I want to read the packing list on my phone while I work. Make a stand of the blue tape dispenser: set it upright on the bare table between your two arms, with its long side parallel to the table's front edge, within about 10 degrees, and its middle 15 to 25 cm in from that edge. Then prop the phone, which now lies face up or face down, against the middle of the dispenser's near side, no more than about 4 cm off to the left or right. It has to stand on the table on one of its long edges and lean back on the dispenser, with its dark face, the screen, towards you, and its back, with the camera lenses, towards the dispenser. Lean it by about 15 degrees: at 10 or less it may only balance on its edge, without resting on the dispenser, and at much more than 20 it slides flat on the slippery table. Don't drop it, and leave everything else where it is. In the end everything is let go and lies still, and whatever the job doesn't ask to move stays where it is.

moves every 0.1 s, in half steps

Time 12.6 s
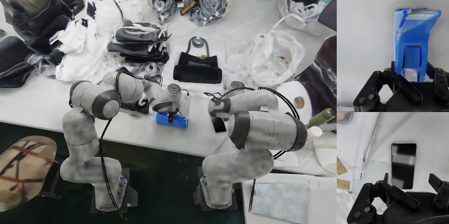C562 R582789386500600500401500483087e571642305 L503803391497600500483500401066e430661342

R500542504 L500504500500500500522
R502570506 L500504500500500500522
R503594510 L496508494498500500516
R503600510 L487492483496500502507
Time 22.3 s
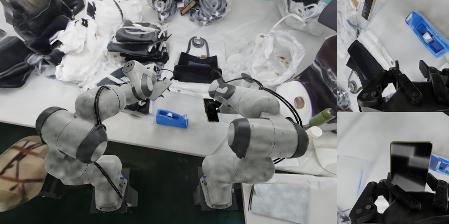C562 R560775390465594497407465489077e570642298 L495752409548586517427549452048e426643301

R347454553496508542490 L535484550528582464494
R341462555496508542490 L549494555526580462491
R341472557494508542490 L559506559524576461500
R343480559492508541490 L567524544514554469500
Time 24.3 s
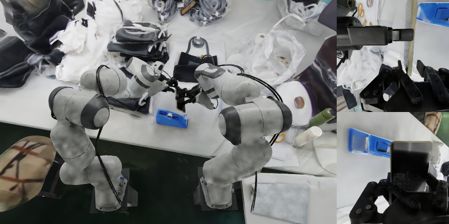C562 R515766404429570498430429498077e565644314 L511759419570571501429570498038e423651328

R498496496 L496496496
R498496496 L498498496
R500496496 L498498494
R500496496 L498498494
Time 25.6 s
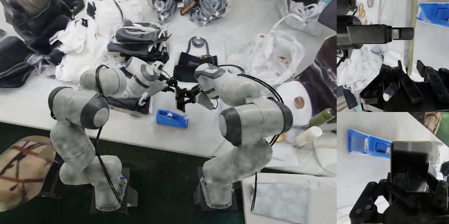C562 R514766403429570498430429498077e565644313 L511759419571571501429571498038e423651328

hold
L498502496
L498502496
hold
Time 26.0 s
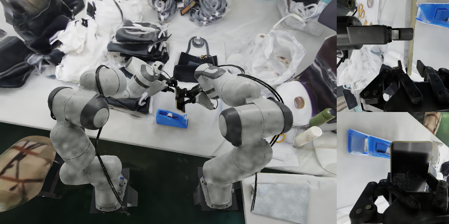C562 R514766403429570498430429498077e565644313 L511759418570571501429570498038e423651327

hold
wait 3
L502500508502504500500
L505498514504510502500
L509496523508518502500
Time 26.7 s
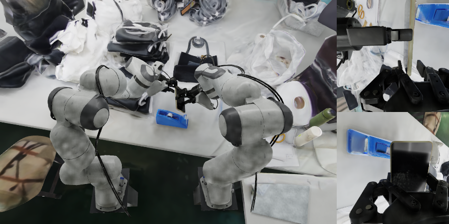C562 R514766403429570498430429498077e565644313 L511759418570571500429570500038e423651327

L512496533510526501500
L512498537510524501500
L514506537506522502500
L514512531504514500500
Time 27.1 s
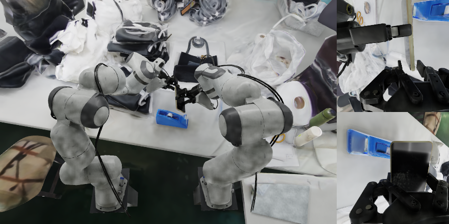C562 R514766403429570498430429498077e565644313 L511756420569572497428569510038e422651329

L513514525502510500500
L511514519500506500500
L509514516
L509512516
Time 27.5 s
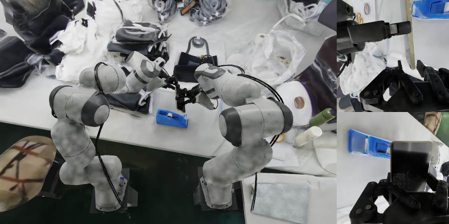C562 R514766403429570498430429498077e565644313 L511757421569572496429569512038e422652331

L509512516
L509510516
L509508512
L506504506
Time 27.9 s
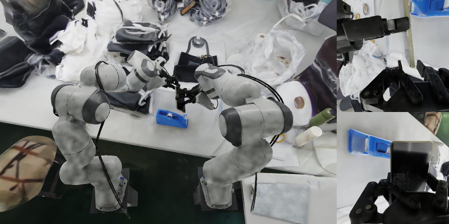C562 R515766403429571498429429498077e565644313 L512758423569572495429569513038e422654333

L504500502
hold
L498496496
L498496496
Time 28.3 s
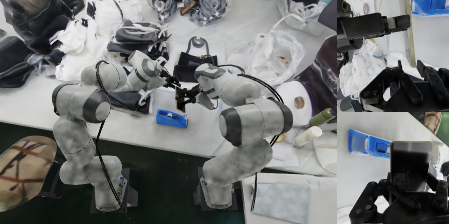C562 R515766403429571498429429498077e565644313 L513758424569572494429569513038e422655334

L496498496
L496498496
L496498496
L496498496
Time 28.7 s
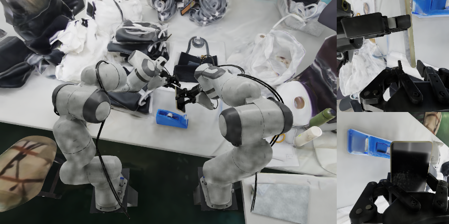C562 R515766403429571498429429498077e565644313 L513758424569572494429569513038e422655334

L496498496
L496498496
L496498496
L496498496
L498500496
L498502496
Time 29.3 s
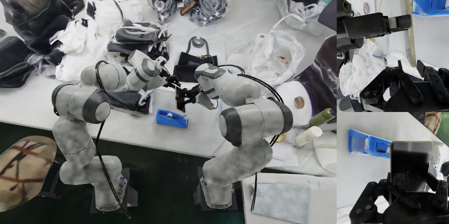C562 R515766403429571498429429498077e565644313 L513758424569572495429569513038e422654334

L498502496
hold
hold
hold
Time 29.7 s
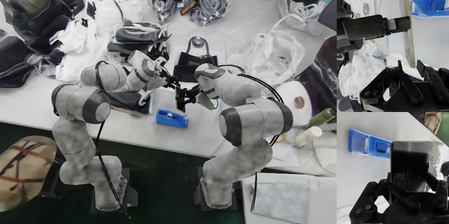C562 R515766403429571498429429498077e565644313 L513758423569572494429569513038e422654334

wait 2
L498502496498496498500
L495502490498490498500
L493504482494480496500
L491502477494472496500
L489502481494472498500
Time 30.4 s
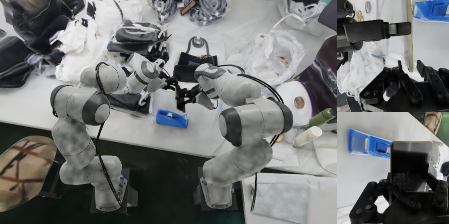C562 R515766403429571498429429498077e565644313 L512759420570571496429570505038e422653331

L491500482496476498500
L495498490500484500500
L498498498502488500500
L500498504502492498500
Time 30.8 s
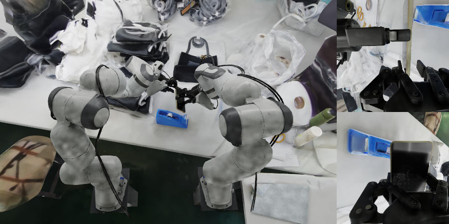C562 R515766403429571498429429498077e565644313 L510759418570572499428570500038e423651328

L502500506502492498500
L504500508502494498500
L506500508502494498500
L506500506
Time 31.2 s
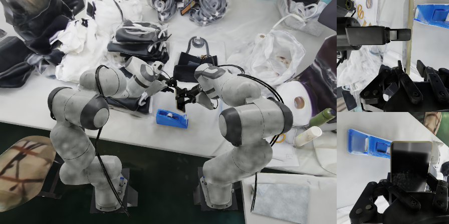C562 R515766403429571498429429498077e565644313 L510759418570572501428570498038e423651327

L504500504
hold
hold
hold
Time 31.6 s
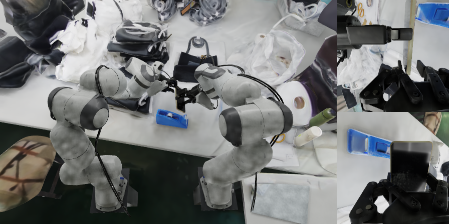C562 R515766403429571498429429498077e565644313 L510759419570571502429570497038e423651327

hold
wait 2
L502502502502502500462
L502502502502502500462
L502502502502502500464
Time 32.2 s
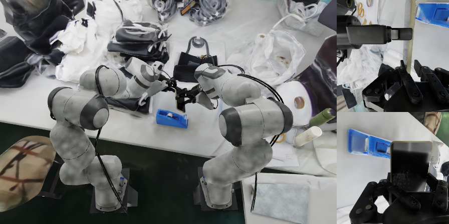C562 R515766403429571498429429498077e565644313 L510759419570571502429570497022e423651327

L502502502502500500474
L502502502502500500483
L502502502500500500490
R498500500500500500514 L502502500500500500490
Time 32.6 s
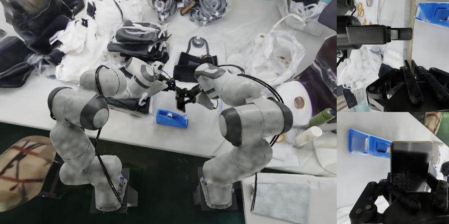C562 R515766403429571498429429498077e565644312 L511759419570571502429570498010e423651327

R498500500500500500510 L502502500500500500490
R514486499500500500510 L502502500
R530470500500500500506
R558446497 L502496502
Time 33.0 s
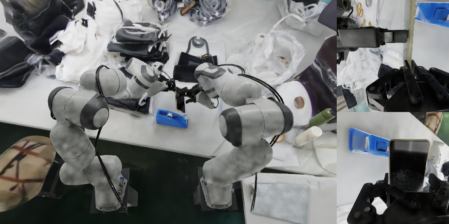C562 R516764404430571498429430498087e566643311 L510760418570572502428570498010e423651328

R582424491500502500500 L502494502
R609418474506504492500 L505496482504516502490
R627420453513504485500 L506500462508534506490
R638432426521506475500 L508506429515558513490
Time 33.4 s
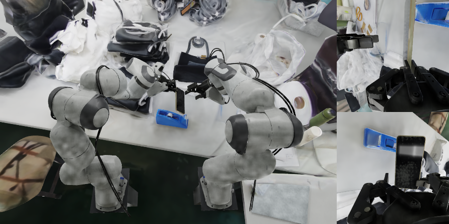C562 R531754405435576502424435496087e569642301 L511760416569572499428569506010e423651328

R641444402524506469500 L506510403517578519490
R644452389528508464500 L506512389519588521490
R644458387532508462500 L503510386519594523490
R644460387534508460500 L501506384521594523491
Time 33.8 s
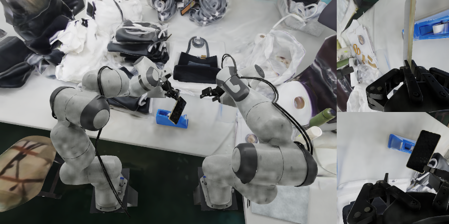C562 R553746394450586513413451491087e570644276 L514764401557580480432559544010e424651327

R644464389534508460500 L497504386521596523490
R615474407530508466500 L493504386523596525491
R588482423524506473500 L489504386523596525491
R547496447515504483500 L488512395524594527491
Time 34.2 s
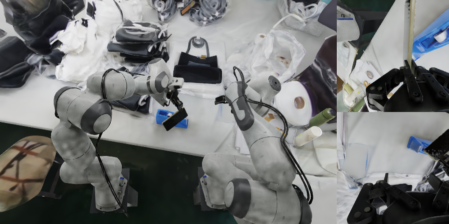C562 R571740383466590526406467489087e564653254 L517767385536588468457546578010e427650325

R522506465510500491500 L484518401524594527490
R507512478504498496500 L480552433524590527491
R503516486 L478582463521588525490
R505516490 L478608495517578523491
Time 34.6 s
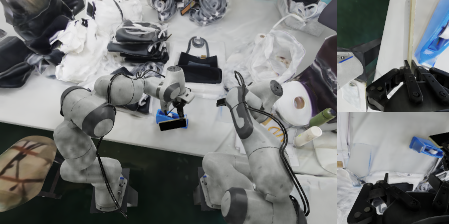C562 R572740380468590529405470489087e562656248 L517773374510595471492530595010e431651326

R505514490 L483626517513568519490e543558586
R506512492e482504497 L492610541507548514491e541562584
R504508494e482504499 L499590552505530510491
R502502498 L499558550502516506491
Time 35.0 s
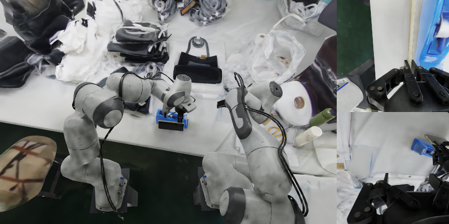C562 R573742379469591528405471489087e561656248 L516789376498596473513527595010e436658335

L499532546502510504490
R494496502 L494514536502506504491
R494496502 L492504527504504506491
R496498502 L489502519504504506491
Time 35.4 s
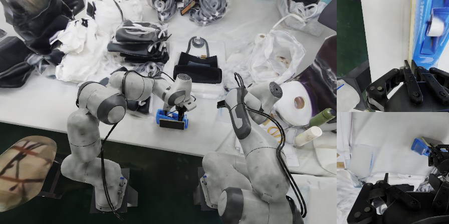C562 R573742379469591528405471488087e560656248 L517792379499596473515527595010e437661339

L487502513504504508491
L487502513502504508491
L485502513502504508491
L487500511502502506490
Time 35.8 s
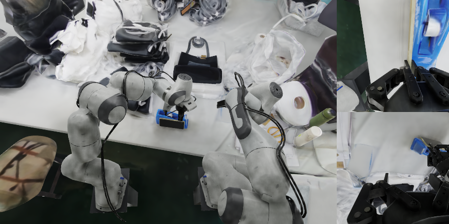C562 R573741379468590529405471488087e560656248 L517792380497597475516525595010e437661339

L488500505
L492500500
L494498498
hold
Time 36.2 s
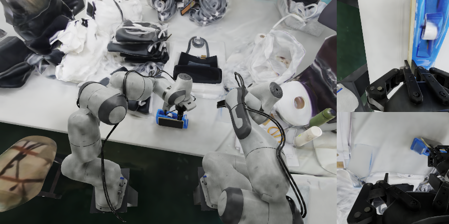C562 R573741379468590529405471488087e560656248 L516792381496597475516526595010e437661339

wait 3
L500506500
L502510502
L502514502
L502518504
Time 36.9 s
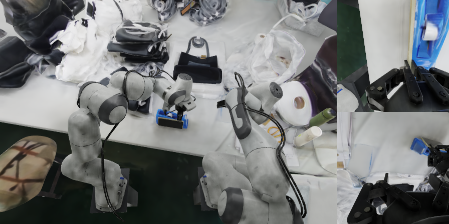C562 R573741379468590529405471488087e560656248 L515793381495597474516526595010e438662340

L502518504
L504518504
L506516504
L506516504
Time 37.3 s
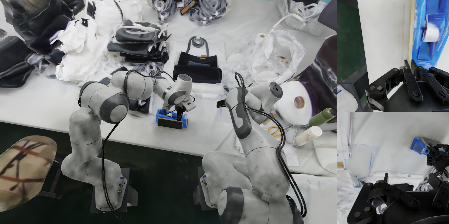C562 R573742379468590529405470488087e560656248 L515795381494596474516527595010e438663341

L508516506
L508516506
L508516506
L500500500500500500490
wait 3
L500500500500500500514
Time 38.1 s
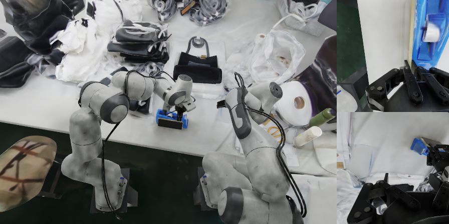C562 R573742379468590528405470488087e560656248 L515795381494596474516527595010e438663341

L500500500500500500511
L500500500500500500511
hold
L500498500500500500511
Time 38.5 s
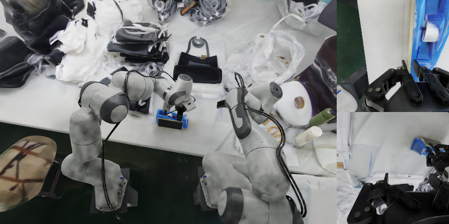C562 R573742379468590528405470488087e560656248 L515794381494596474516527595022e438663341

L500494500500500500511
L500470506500500500518
L503444514500500500510
L487408513500500500511
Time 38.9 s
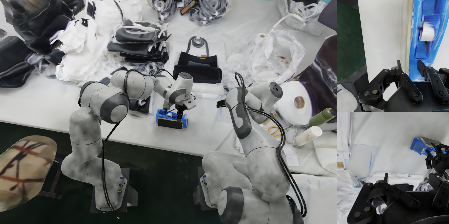C562 R573742379468590529405470488087e560656248 L515791383493596474516527595041e438662340

L468378508
L444356497
L425344490
L427368486
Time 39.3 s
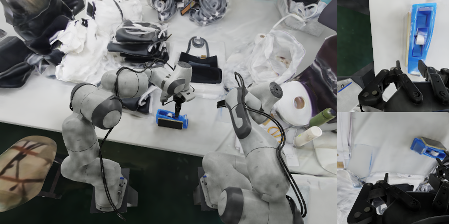C562 R573741379468590529405471488087e560656248 L510772385493596474514527595044e434655332

L433400480
L455446477
L473480476498504496500
L485500477498504494500
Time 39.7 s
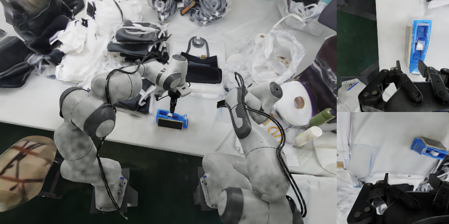C562 R573741379468590529405471488087e560656248 L504762385492596475514526596044e431650323

L491506480496502494500
L491506484498502494500
L493502488498502494500
L494500492500502494500
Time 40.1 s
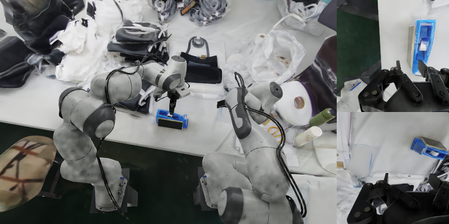C562 R573741379468590529405471488087e560656248 L503763383492596473515528595044e431650322

L498498496
hold
hold
L504502502
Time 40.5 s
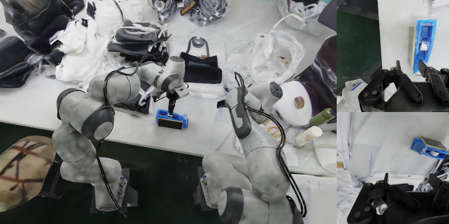C562 R573741379468590529405470488087e560656248 L502762382494596474516527595044e430649321

L502502502
L502502504
L502502504
hold
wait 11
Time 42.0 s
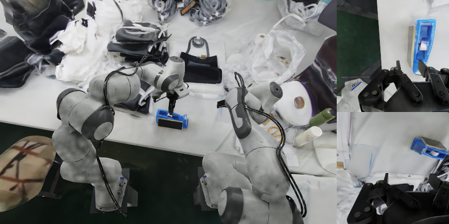C562 R573741379468590529405470488087e560656249 L503762382494596474516527595044e430649321

hold
hold
hold
hold
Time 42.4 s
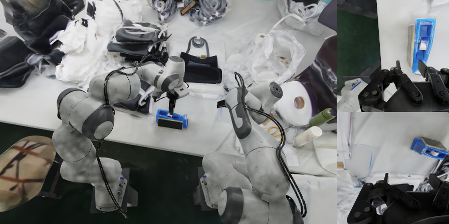C562 R573741379468590529405470488087e560656249 L503763383495596474516527595044e430649321

hold
hold
hold
hold
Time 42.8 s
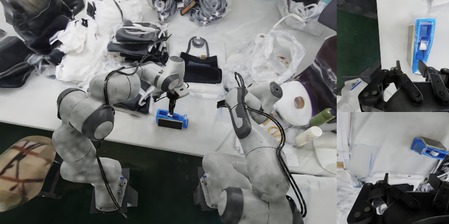C562 R573741379468590529405470488087e560656249 L503763383495596474516527595044e430649321

hold
hold
hold
hold
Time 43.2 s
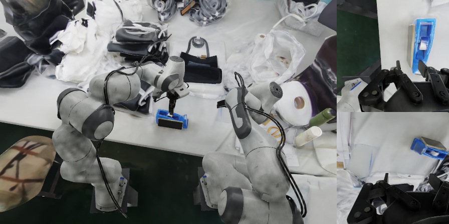C562 R573741379468590529405470488087e560656249 L503763383495596474516527595044e430649321

hold
hold
hold
hold
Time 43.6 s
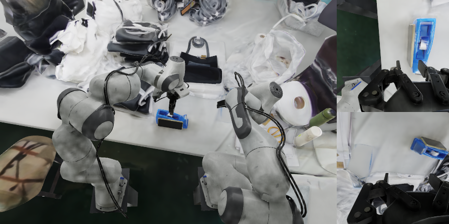C562 R573741379468590529405470488087e560656249 L503763383495596474516527595044e430649321

done
